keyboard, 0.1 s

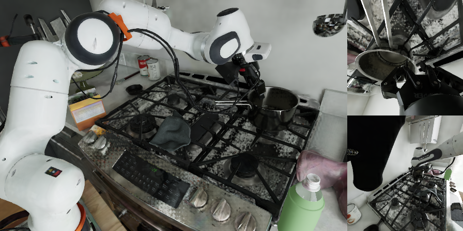R 288 463 781, 40 92 6, -17 1 99, 46. Camera 589, -5 56 82, 100 10 0

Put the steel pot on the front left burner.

-
